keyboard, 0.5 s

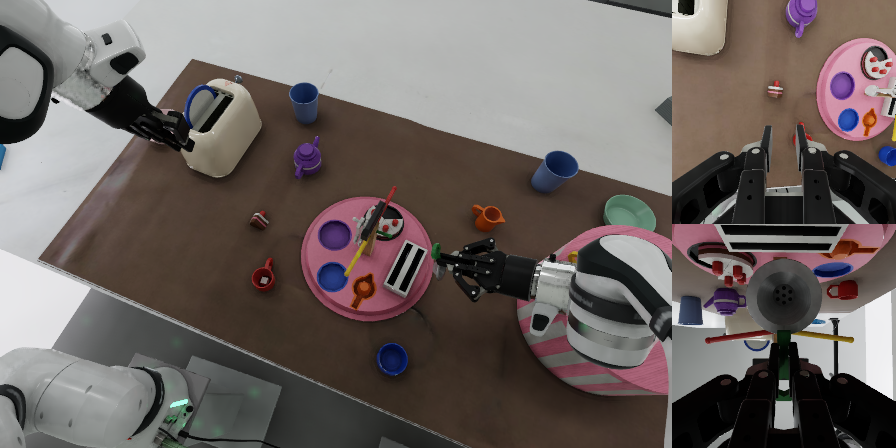R 211 687 251, -80 44 40, -45 -1 -89, 10. L -275 513 405, 30 94 15, 93 -25 -28, 24. Camera 859, -1 90 43, 100 1 0

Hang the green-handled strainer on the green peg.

R> a38 f16 w18 i1 e1 j3 x9 L> x1
